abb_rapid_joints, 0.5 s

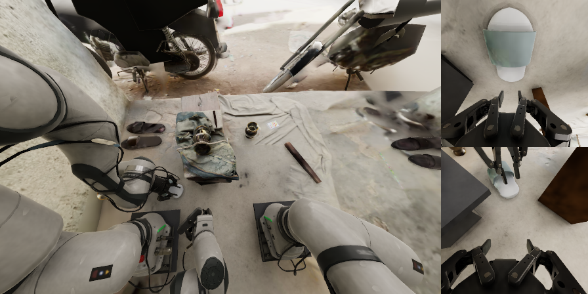R joints -29 -52 147 -136 122 178 -35, 30 100 87, 33 23 -91, 64 -77 4, 89. L joints 0 26 -3 -164 -90 149 20, 173 220 95, -18 -52 -84, 93 -36 2, 40. Camera 97 5 864, 40 -7 -91, -7 -100 5
T_ROB_R: MoveAbsJ [-28.6,-51.8,146.6,-136.2,122.4,177.5,-34.8], vmax, fine, tool0;
T_ROB_R: g_MoveTo 88.7;
T_ROB_L: MoveAbsJ [-0.5,26.3,-2.9,-163.9,-90.0,149.1,19.8], vmax, fine, tool0;
T_ROB_L: g_MoveTo 40.1;

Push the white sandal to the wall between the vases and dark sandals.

T_ROB_R: g_MoveTo 88.8;
T_ROB_L: MoveAbsJ [-3.5,34.0,-8.6,-160.1,-108.3,151.1,28.8], vmax, fine, tool0;
T_ROB_L: g_MoveTo 40.2;
